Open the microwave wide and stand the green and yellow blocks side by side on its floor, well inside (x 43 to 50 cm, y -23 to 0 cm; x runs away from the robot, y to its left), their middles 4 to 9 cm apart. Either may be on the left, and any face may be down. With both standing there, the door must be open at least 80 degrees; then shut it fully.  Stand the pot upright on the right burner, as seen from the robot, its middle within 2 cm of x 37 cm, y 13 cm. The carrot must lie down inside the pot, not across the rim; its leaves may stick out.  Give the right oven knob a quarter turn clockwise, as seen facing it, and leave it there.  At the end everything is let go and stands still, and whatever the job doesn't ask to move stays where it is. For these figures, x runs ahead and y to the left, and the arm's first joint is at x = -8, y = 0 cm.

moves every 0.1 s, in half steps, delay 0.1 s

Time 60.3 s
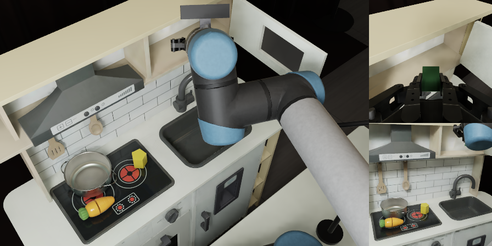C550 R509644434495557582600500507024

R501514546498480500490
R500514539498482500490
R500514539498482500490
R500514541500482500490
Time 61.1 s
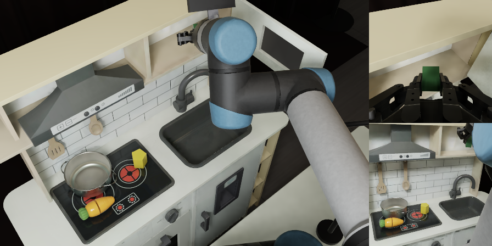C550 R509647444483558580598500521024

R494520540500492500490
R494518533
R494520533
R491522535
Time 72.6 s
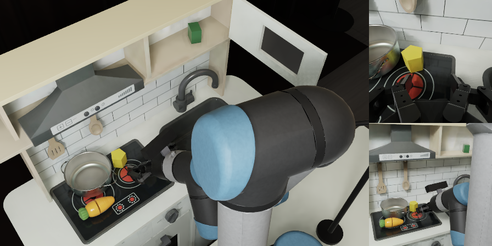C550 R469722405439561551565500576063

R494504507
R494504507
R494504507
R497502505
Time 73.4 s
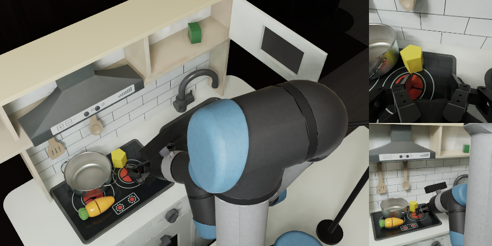C550 R468723406439561552565500576063

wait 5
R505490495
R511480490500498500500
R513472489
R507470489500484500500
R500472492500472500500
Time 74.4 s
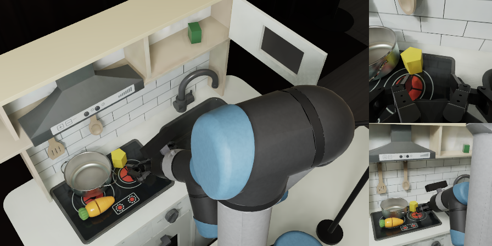C550 R469721405439560551564500577063

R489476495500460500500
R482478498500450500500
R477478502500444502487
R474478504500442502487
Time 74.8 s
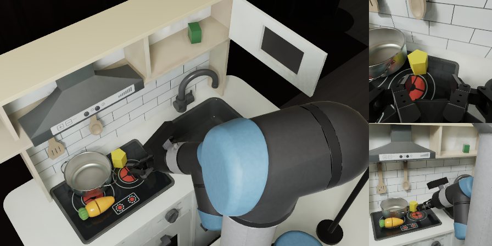C550 R468718405431561539550500587063

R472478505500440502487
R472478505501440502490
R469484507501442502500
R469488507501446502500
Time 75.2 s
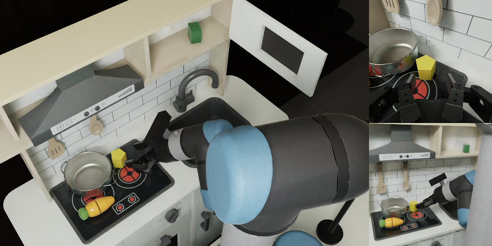C550 R464717405423561521526501596049

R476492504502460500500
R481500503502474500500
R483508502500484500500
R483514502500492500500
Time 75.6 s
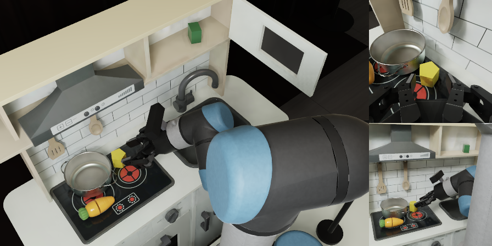C550 R461716406421560509511500599049

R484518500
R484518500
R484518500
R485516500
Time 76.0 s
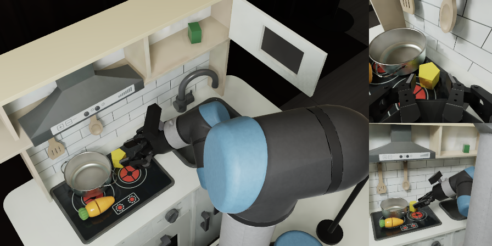C550 R460718406421560507509500600049

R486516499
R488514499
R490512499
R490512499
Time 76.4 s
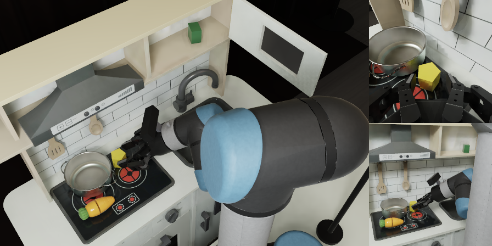C550 R458720407420560507509500600049

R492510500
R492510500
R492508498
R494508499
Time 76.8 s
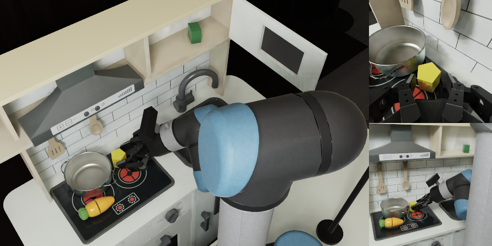C550 R457721407420560507509500600049

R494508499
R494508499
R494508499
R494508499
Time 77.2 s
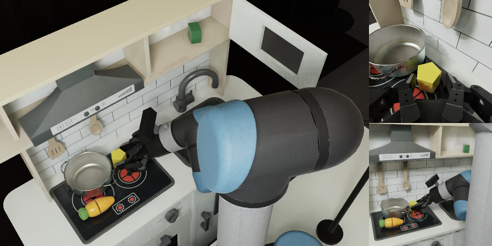C550 R457722407420560507509500600049

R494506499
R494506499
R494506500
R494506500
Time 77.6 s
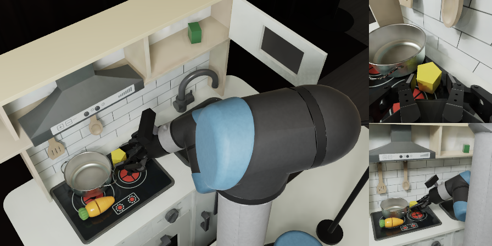C550 R456722407420560507509500600049

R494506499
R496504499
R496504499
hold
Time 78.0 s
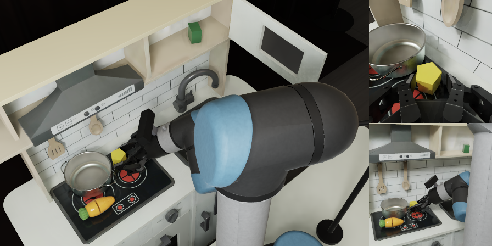C550 R456723407420560507509500600049

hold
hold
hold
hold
